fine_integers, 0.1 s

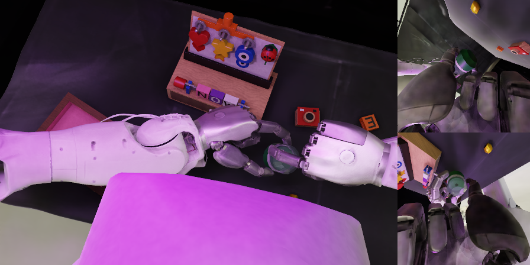R 339 -117 187, 25 33 -91, -26 -88 -39, 64, tips -57 -58 201, -54 -135 201, -26 -77 97, -6 -78 92, 12 -86 82. L 342 -91 134, -23 -83 -50, 93 -34 12, 52, tips -52 67 197, -52 134 198, -27 81 94, -5 83 90, 13 89 80. Camera 174 24 794, 27 6 -96, 21 -98 0
33875,-11712,18749,-27222,4358,-2797,6381,-5722,-5824,20129,-5395,-13489,20052,-2621,-7703,9657,-627,-7845,9170,1219,-8562,8245,34219,-9101,13372,19027,12407,-9812,5168,-5188,6717,19703,-5165,13369,19774,-2704,8087,9450,-529,8285,9021,1263,8898,7961

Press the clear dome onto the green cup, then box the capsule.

33796,-11746,18820,-27210,4363,-2786,6633,-5718,-5833,20129,-5391,-13481,20052,-2621,-7703,9657,-627,-7845,9170,1219,-8562,8245,34298,-8960,13192,19008,12428,-9818,722,-5203,6682,19706,-5154,13344,19772,-2709,8094,9440,-529,8286,9020,1262,8898,7961
